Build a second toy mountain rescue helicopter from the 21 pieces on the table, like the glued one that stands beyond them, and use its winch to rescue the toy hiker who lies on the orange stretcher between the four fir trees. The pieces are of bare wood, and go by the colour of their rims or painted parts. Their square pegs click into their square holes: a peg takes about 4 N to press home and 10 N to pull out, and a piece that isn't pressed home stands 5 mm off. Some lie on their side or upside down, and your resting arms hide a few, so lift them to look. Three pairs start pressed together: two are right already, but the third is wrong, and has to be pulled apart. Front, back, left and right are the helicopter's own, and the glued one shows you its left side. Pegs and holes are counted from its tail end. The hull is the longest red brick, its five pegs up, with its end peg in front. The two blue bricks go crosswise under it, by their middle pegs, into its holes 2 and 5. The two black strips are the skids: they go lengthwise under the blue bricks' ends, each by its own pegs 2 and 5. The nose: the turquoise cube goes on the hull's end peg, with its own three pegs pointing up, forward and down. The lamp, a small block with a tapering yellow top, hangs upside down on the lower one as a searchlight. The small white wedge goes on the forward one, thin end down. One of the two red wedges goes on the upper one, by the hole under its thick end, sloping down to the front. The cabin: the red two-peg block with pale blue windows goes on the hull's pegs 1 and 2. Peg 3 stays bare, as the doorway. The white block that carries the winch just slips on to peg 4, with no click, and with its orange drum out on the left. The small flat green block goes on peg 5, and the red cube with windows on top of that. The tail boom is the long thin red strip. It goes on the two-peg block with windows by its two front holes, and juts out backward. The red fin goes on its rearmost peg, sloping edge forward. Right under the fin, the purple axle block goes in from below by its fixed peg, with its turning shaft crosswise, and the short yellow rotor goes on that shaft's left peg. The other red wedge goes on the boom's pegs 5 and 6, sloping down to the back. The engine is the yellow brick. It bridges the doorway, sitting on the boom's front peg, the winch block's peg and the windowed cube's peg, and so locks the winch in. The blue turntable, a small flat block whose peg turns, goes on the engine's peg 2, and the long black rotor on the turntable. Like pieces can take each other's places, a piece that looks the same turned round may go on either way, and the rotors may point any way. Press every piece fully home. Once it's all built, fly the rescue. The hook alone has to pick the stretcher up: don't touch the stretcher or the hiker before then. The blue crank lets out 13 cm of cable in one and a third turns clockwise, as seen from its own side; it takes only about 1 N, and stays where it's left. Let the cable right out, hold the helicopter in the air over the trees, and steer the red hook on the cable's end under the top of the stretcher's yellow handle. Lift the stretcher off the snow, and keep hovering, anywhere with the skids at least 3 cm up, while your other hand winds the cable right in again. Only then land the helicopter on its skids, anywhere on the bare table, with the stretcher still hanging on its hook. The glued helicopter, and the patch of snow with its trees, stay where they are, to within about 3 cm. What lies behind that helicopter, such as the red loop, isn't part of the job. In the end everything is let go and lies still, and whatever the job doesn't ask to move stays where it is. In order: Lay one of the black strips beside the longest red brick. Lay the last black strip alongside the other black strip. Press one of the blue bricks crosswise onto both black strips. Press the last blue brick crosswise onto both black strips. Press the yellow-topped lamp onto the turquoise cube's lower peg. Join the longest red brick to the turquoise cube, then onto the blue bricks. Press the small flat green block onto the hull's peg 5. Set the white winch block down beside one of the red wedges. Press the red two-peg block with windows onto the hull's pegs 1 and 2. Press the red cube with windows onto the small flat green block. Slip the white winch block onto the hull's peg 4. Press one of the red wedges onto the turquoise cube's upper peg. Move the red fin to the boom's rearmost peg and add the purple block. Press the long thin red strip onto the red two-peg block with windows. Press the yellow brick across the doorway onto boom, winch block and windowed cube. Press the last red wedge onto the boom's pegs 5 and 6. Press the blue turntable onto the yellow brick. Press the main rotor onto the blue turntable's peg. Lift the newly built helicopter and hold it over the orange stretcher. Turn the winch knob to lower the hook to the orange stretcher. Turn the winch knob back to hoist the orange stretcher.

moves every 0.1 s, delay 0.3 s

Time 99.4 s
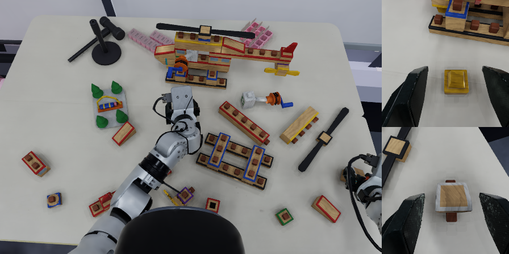C565 R608662293527572563592500460055e583600231 L496661345492551586600501509055e472636272

R502514503 L503517501
R504515500 L502516501
R505517494496500498500 L500514502
R504515496497500498500e500520495 L499512503
R503510499e500519495 L499509503
R504507499 L499509502
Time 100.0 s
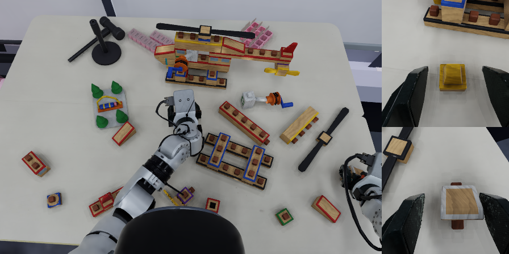C565 R608666295526572565592502460055e583605231 L497666346492551586600501509055e474636272

R505502503 L499509502
R503506503 L499509502
R502505500 L499506502
R502506500 L499506501
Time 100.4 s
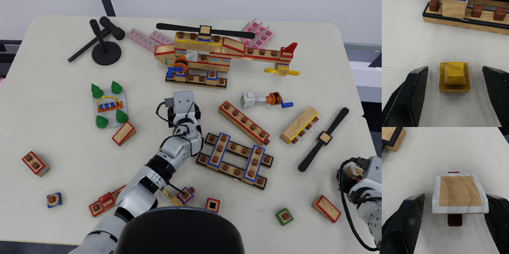C565 R608670294527573563592501460055e583610230 L497669347492551586600501509055e475636272

R501505501 L499507501
R501505501 L499507501
R501503500 L499505501
R501502501 L499504501
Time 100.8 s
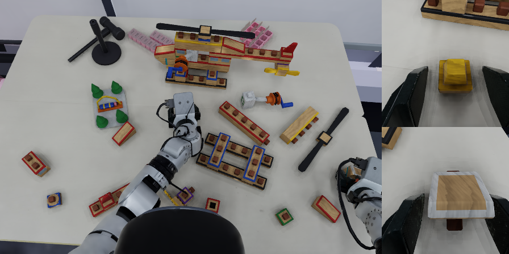C565 R608672294527573563592500460055e582613231 L497671347492551586600501509055e476635272

R501500502 L499502501
R501499502
R501498502501500500460 L499501500500500500460
R501498502501500500460 L499500500500500500460
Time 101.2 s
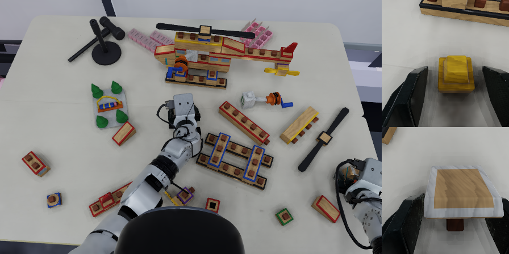C565 R608674294527573563592500460055e582614231 L497673348492551586600501509055e477634273

R500498502501500500460 L499500500500500500460
R500498502500500500469 L500500500500500500470
R500498502500500500469 L500501499500500500470
R500499501500500500469 L499502499500500500470
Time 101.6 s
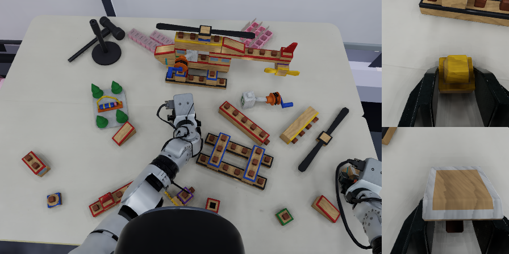C565 R609674294527573563592500460031e582614231 L497673348492551586600501509031e478634273

hold
hold
hold
hold
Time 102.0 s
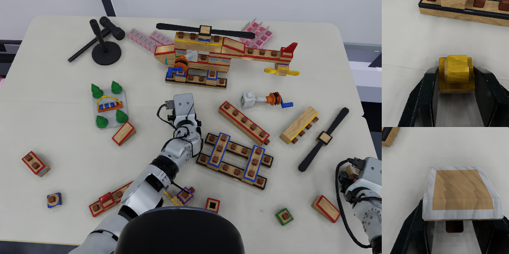C565 R608674295527573563592501460031e582614231 L497673348492551586600501509031e477634273

R500493500 L500494500
R500487500 L500487499
R489479503503494500490 L501478495501501495490
R477476506505488501490 L504474489503503489490
R467477511508483500490 L506472484505505483490
R461480515510480500490e500493490 L508471482507506480490
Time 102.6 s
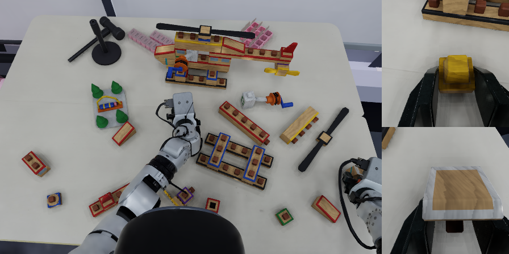C565 R610671293529573562592498460031e583612231 L496671348492550586600501509031e475636272

R458484515510479500490e499499490 L508472480508507478490
R459485513510478498490 L507473480509507477490
R459485511509477498490 L507473479509508477490
R460486509509478499490 L506472480509507477490
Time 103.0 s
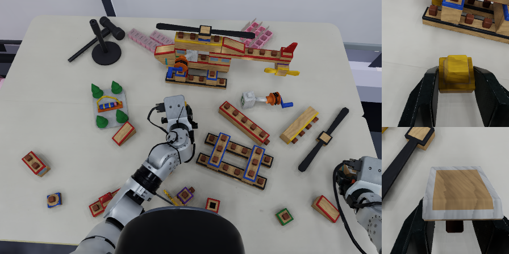C565 R600666295517569570597500477031e583606228 L496663342504545589599484503031e467642266

R460487509509478499490 L505472480509508477490
R459487509509478499490 L504473479509508477490
R459488507508478498490 L502473479509508478490
R459490505507478499490 L503472478509508478490
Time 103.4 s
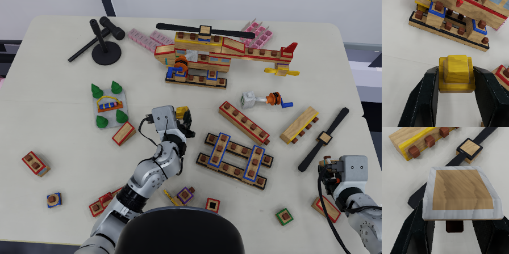C565 R588662298499563578600498503031e583606226 L498656334523534591592461492031e460647258

R459489505508478499490 L502473478508508478490
R459490505507478499490 L502474478507508477490
R459491504507478499490 L500474478506508477490
R459492503507478499490 L500474478506508477490
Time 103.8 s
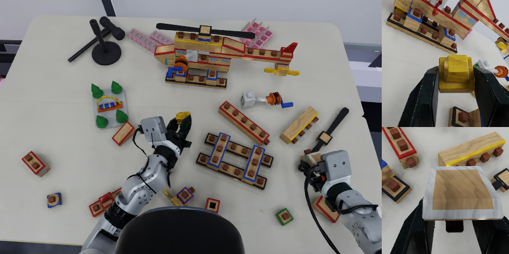C565 R575658301480555581596495527031e583606227 L499649326538518591578441478031e455650249

R459493502506478499490 L500475477506508477490
R459493501506478499490 L500475477505508477490
R459493500506478499490 L499478478503507479490
R460494500505478499490 L499479480502506481490
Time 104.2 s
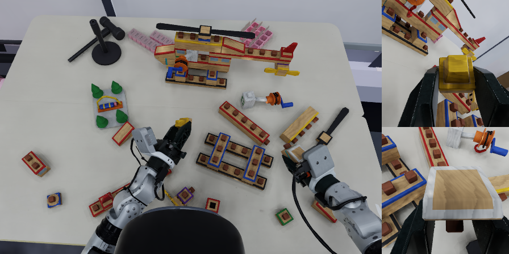C565 R562654304461549578586489550031e583608229 L500641318550500586558426467031e453651241

R460494500505478498490 L498487488501503487490
R461495500505479498490 L498494495500501493490
R461496500505479498490 L498499499
R461495500505478498490 L498501499
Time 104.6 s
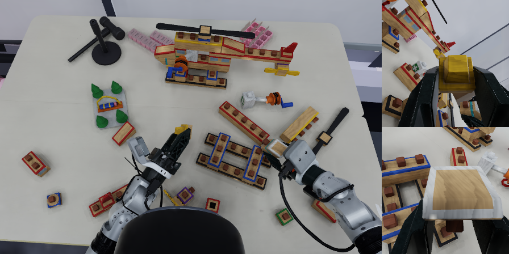C565 R548650306442543569570482570031e583612233 L500634311556485582537417459031e452651235

R462496501505478498490 L498501499
R463496500505479498490 L498501499
R462495501505479498490 L498501500
R464495500505480497490
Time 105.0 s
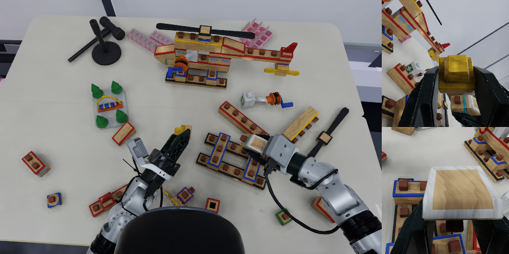C565 R535647308427540555549474583031e581617240 L500633310556483581535416459031e452651235

R475497500503486498490
R479498499502489498490
R480496499502490499490
R477493500503490500490
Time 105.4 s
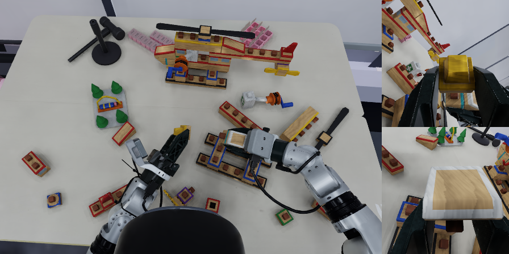C565 R523644309417539540527467590031e578622248 L500633310555483582534415459031e452651234

R481495500502492500490
R486496500502494500490
R488495499501495501490
R488494499501496501490
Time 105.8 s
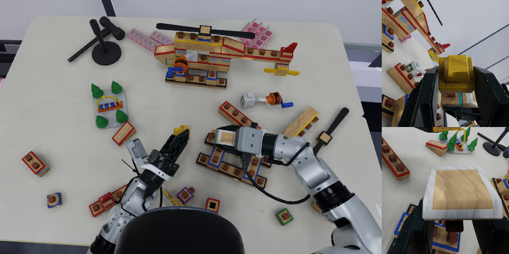C565 R517644310414539531517464592031e576623253 L500633310555483582534415460031e452651234

R486493499502497501490
R487494499502497501490
R486493498502497501490
R486492498502497501490
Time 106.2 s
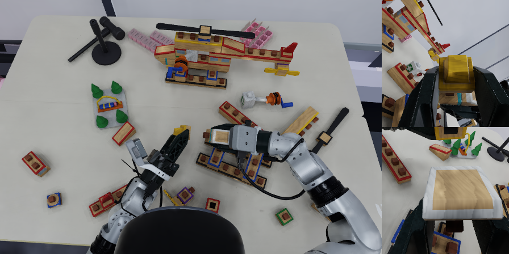C565 R514643310413540528513464592031e575624255 L500633310555483582534415460031e452651234

R489493498501497501490
R491493498501497501490
R494494498501498502490
R494495499
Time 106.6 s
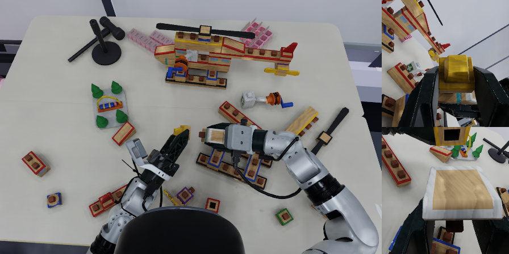C565 R512643310413540527512463592031e574624256 L500633310555483582534415460031e452651234

R494494499
R494494499502498502490
R496495499
R497496499
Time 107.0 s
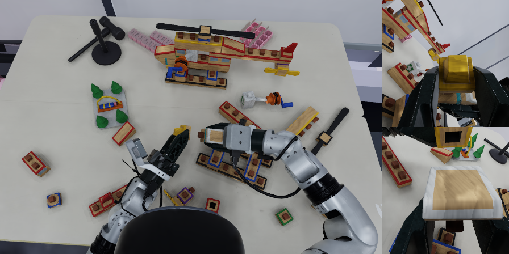C565 R511643310412540527511464592031e574624257 L500633310555483582534415460031e452651234

R498497499
R499498500
hold
hold
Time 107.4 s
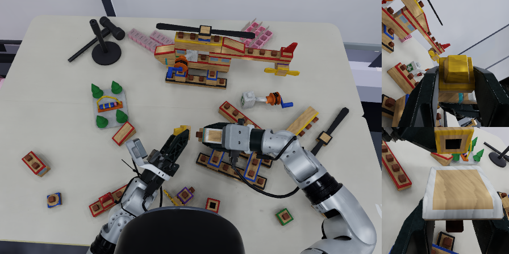C565 R510642310412539526511463592031e573624257 L500633310555483582534415460031e452651234

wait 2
R496498500
R493496499500500499490
R491495499
R492497498499500498490
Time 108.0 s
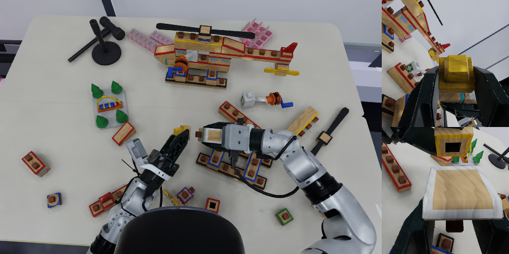C565 R510641310411538526510462592031e573624257 L500633310555483582534415460031e452651234

R494499499
R496501499
R498502499
R498502499
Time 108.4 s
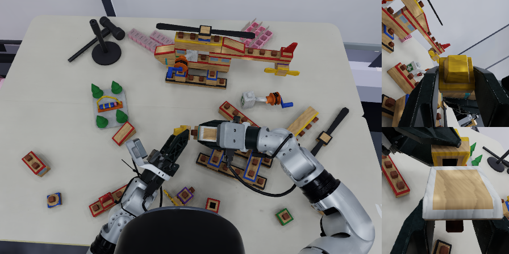C565 R507639310412539526510461592031e573623259 L500633310555483582534415460031e452651234

R498501499
R498501499
R498501499
R498501499
